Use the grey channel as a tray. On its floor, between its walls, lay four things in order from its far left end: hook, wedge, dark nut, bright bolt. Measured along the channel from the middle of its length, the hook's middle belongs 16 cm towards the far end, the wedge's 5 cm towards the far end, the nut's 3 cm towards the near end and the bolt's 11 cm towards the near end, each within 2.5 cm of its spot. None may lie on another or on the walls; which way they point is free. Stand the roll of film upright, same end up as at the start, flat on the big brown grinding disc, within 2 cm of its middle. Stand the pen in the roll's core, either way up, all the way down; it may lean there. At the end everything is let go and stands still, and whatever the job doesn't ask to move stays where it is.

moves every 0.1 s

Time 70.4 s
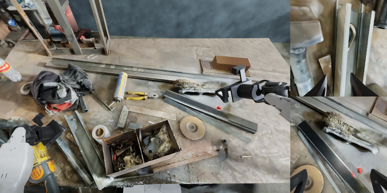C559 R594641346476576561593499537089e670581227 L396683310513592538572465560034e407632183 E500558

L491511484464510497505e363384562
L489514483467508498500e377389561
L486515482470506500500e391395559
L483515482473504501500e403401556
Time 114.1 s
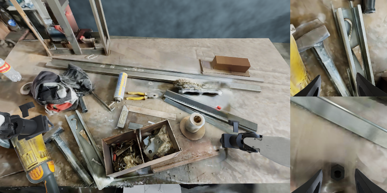C559 R609700300504596527599499488046e667578228 L389659306506596528593484534050e362581188 E500558

R499507502
R499503501
Re499504496
R500501500500499501482e499504496
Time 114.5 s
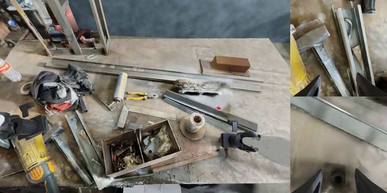C559 R609701302504596529599500488042e667580228 L389659306506596528593484534050e362581188 E500558

R500503496499499500482
R500502494498500500491
R503501496
R502501497
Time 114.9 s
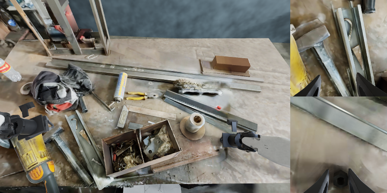C559 R608702302503596529599501489027e667581228 L389659306506596528593484534050e362581188 E500558

R502501497
R501500497499500500490
R501500498499500500490
R501500498500500499476
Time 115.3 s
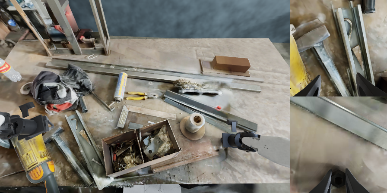C559 R608702301502596528599501489019e667580227 L389659306506596528593484534050e362581188 E500558

R502500499500500499481
R502491499500500499482
R501482499500500500482
R490468500500497502482
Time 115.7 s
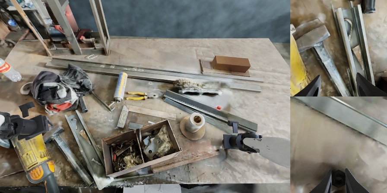C559 R609700298504597525599498490018e668579227 L389659306506596528593484534050e362581188 E500558

R480456505501494503490
R466449509502490505490
R459447511502489507490
R456449507502488507490
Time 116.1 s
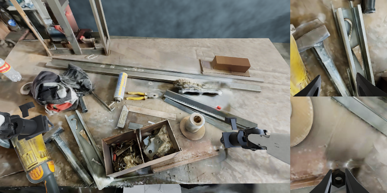C559 R597684297495597523600504503018e669574225 L389659306506596528593484534050e362581188 E500558

R456450506502488506490
R452455505502488506490
R448458506502487506490
R451467505502489505490
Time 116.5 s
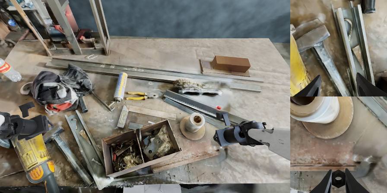C559 R581670296487597520598509519018e669573228 L389659306506596528593484534050e362581188 E500558

R452473505503491505490
R456476504503492505490e492515514
R470482504502494504490e494510509
R470486501502494504490
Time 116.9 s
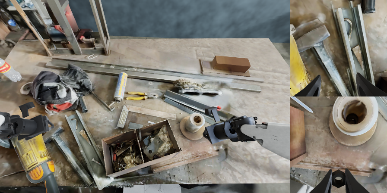C559 R568663298481596521595512529018e666578234 L389659306506596528593484534050e362581188 E500558

R465487497501493503490
R458481502502492504490
R465482503502494505490
R467483504503494504490
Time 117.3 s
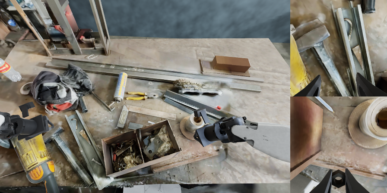C559 R557661295477596518592515537018e663583239 L389659306506596528593484534050e362581188 E500558

R466483504503494503490
R457482503503492504490
R466484503502494505490e489502525
R468485502502494504490e489499526
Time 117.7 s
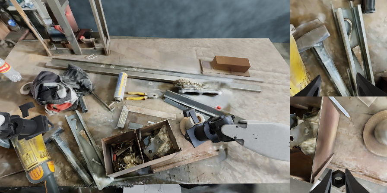C559 R546658294474595516588516545018e658588247 L389659305506596528593484534050e362581188 E500558

R466482506503494503490
R457479508504492504490
R466484503502494505490
R468486502502495504490e486497527
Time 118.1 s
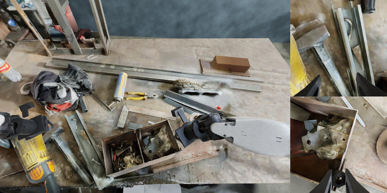C559 R534655294470594515584518552018e652590256 L389659305506596528593484534050e362581188 E500558

R466486502502494503490e482495532
R456482505503492504490e475498539
R464481508504494505490
R468485505503495504490
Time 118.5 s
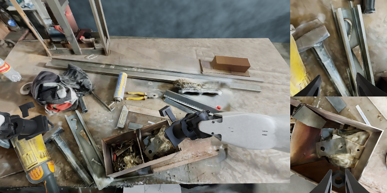C559 R522652295467593515579519559018e645590267 L389659305506596528593484534050e362581188 E500558

R467488502502494503490
R457487500502492504490e471500533
R467486500502494504490e479494527
R468485503502495504490
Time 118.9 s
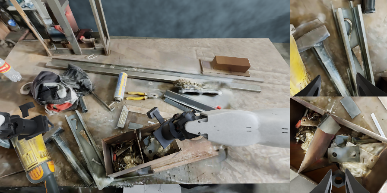C559 R511651293465593512573520566018e637591276 L389659305506596528593484534050e362581188 E500558

R465485505503495504490
R457487501502493504490
R467487499502494504490e476495523
R468487500502495503490e476492523
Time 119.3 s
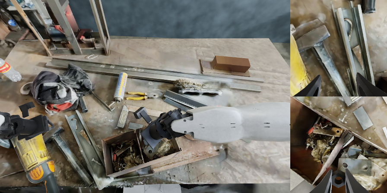C559 R500650293462592510567520571018e628593283 L389659306506596528593484534050e362581188 E500558

R466487503503495503490
R457487503503493504490
R467488499501495504490
R468489499501495503490e474493519
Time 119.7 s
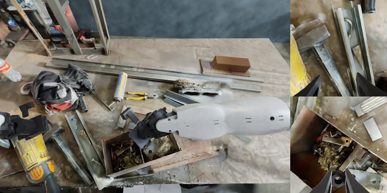C559 R489649292460591509562520576018e617593290 L389659306506596528593484534050e362581188 E500558

R465490501502495503490e470492521
R457490502503494503490
R467488499502496504490
R468491497501496503490
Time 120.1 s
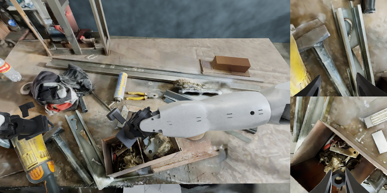C559 R477649292458591508557519580018e606593296 L389659305506596528593484534050e362581188 E500558

R465494499501495502490e469495514
R457495500502495502490e460495516
R467491497502495503490
R469493497502496503490
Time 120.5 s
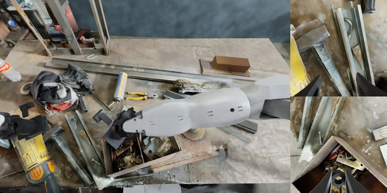C559 R465649292457590507553519583018e595593300 L389659305506596528593484534050e362581188 E500558

R467499499502497502490
R459502500502497501490
R469497495501497502490
R471501493
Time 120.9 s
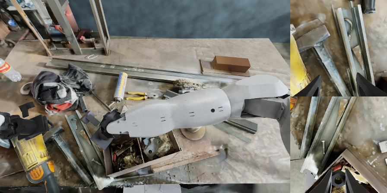C559 R454651292458590507550517585018e583595302 L389659305506596528593484534050e362581188 E500558

R470508497501499500490e469500503
R464513499502500499490e461502502
R470502495
R473503495501501502490
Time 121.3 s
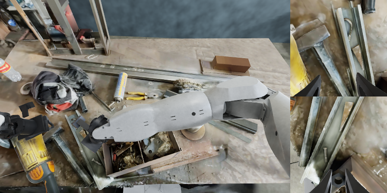C559 R445658291460591509550514585018e572597302 L389659306506596528593484534050e362581188 E500558

R475514498502503500490
R472523501503505498490
R477511494
R476509492500501501490
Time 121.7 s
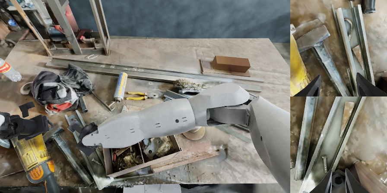C559 R438667290465593512554510583018e562602299 L389659306506596528593484534050e362581188 E500558

R475515497501503500490e476519485
R474521503503505499490e473523480
R480514491
R483510490499501501490
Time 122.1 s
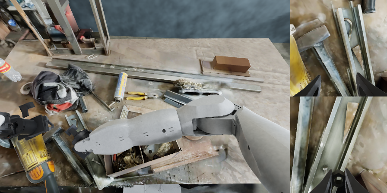C559 R432676291468593517558505581018e555608293 L389659306506596528593484534050e362581188 E500558

R485508499
R485509504501502501490e488515485
R487508499501501501490e491517483
R489508493
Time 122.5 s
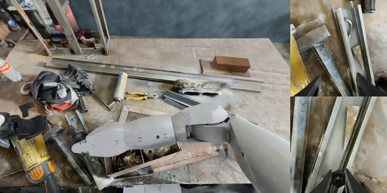C559 R429682291470594519560504580018e551614289 L389659306506596528593484534050e362581188 E500558

R492501494
R493497501
R493497503e498507493
R494499503e499509490
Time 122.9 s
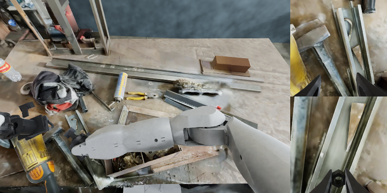C559 R427684291470593519560503580018e550616286 L389659306506596528593484534050e362581188 E500558

R495502498
R497504498
R496500502
R495496503
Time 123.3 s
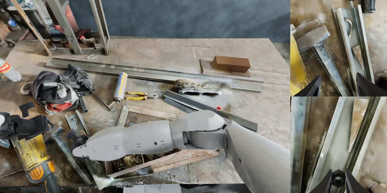C559 R428687290470594518560504580018e550618284 L389659306506596528593484534050e362581188 E500558

R495494502e500503496
R495493501e500503496
R496494500
R496493501
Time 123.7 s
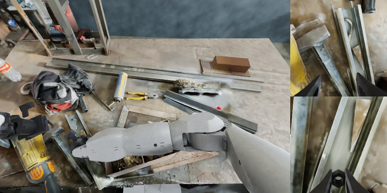C559 R427687290469593518559504580018e550619283 L389659306506596528593484534050e362581188 E500558

R497494503
R498495502
R498496501
R499498501
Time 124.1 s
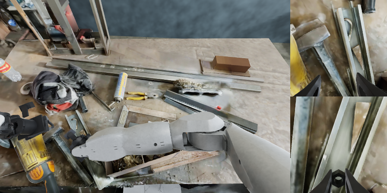C559 R426686290468593518560505580018e550619283 L389659306506596528593484534050e362581188 E500558

hold
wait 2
R500506501500502500490
R499512501
R499520500
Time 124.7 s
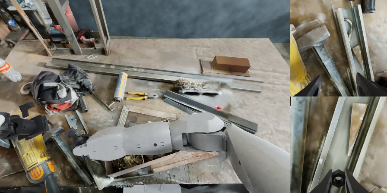C559 R426688292468593519561505579018e550620282 L389659306506596528593484534050e362581188 E500558

R499524498e495514483
R498520495e496516481
R499517491
R499512492
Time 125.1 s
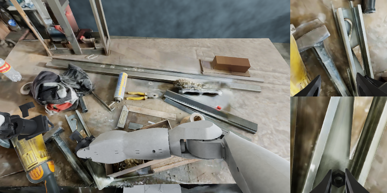C559 R427697291469593519561505579018e550624277 L389659306506596528593484534050e362581188 E500558

R498506498
R497503499e497508489
R498502498e498509487
R499503493498500499514
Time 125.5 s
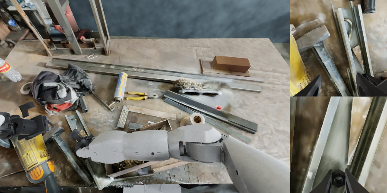C559 R426697292468593520561504579019e549626275 L389659306506596528593484534050e362581188 E500558

R501503492498500499508
R500501497500500499507
R500501498
R500490496
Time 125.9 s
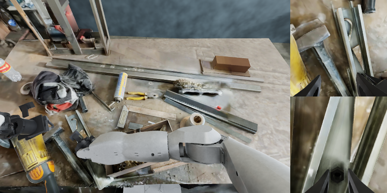C559 R426698292469593519562504579026e549627274 L389659306506596528593484534050e362581188 E500558

R501480496
R500465496499497502500
R499455498498495504500
R499447503498492506500
